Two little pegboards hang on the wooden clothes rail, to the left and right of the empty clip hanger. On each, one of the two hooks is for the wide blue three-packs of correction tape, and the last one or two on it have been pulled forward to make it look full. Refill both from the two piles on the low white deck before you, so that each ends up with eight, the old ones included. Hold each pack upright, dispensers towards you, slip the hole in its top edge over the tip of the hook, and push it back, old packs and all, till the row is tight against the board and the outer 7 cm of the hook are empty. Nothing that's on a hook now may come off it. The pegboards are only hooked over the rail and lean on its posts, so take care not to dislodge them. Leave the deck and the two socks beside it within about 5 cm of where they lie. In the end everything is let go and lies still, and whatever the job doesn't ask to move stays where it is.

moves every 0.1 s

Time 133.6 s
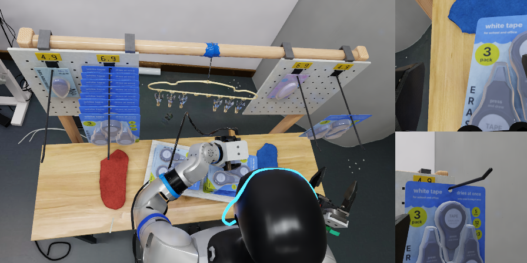C563 R620658301531442576593500462080e592679225 L569698326577558526513526404064e504680283

L518514486488513516500
L518513485488513516500
L516513484489512515500
L514512485490510513500
L511509487492508510500
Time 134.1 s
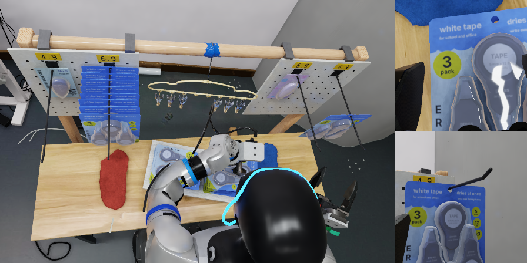C563 R620658301531442576593500462080e592679225 L575704321566575505494512401064e513673292

L508506490494507508500
L508504492496506506500
L508502493497505505500
L508501493497505505500
L506499496498504503500
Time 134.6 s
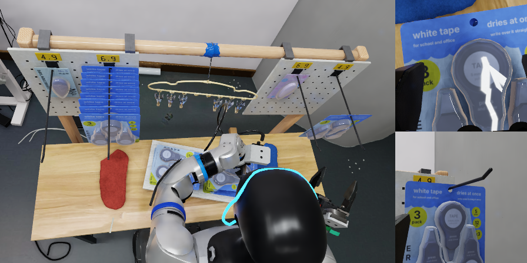C563 R620658301531442576593500462080e592679225 L577707318557582493486501401064e518670294

L506500496498504503500
L507500495498505503500
L506498496499504502500
L504497499
L504496500
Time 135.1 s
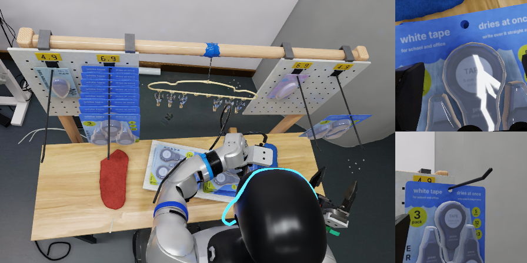C563 R620658301531442576593500462080e592679225 L578709316553584489483497401064e521668294

L504496500
L504495500
L505494500
L504495499
L502498499
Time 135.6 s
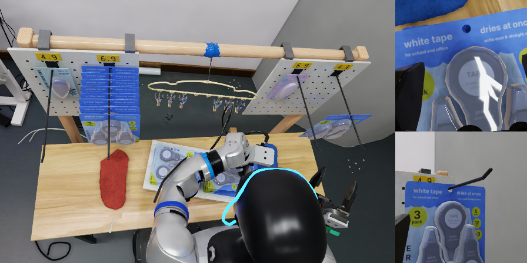C563 R620658301531442576593500462080e592679225 L579708316553584489482498402064e521667295

hold
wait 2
Le495488508
Le492475514
Le492465516
L500503496e497463513
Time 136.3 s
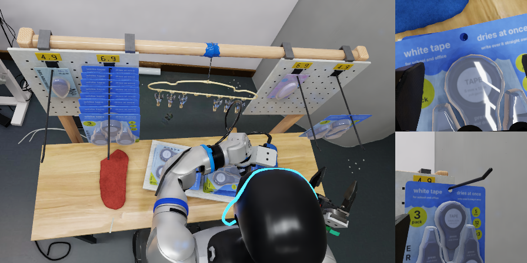C563 R620658301531442576593500462080e592679225 L581707315554583487478498402064e520660299

L497503502e501461511
L495502508501496501500
L493501513503494501500
L494498516504494501500
L496496514504496501500
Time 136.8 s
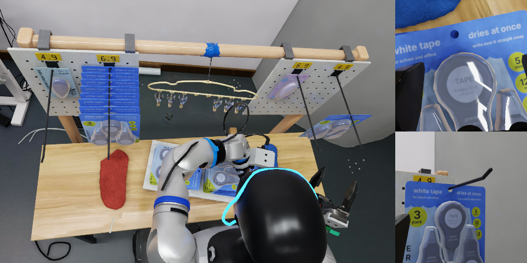C563 R620658301531442576593500462080e592679225 L579708314553584486480497402064e520653301

L499497509503498500500
L500499504
hold
hold
hold
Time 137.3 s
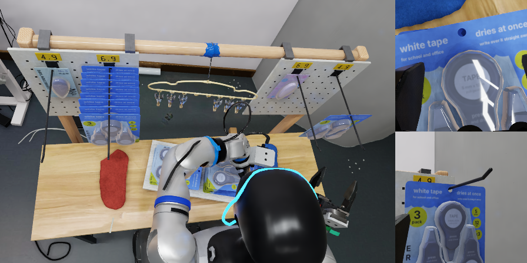C563 R620658301531442576593500462080e592679225 L579708315553584488480498402064e520651301

hold
hold
L499506501
L499513501
L498517501
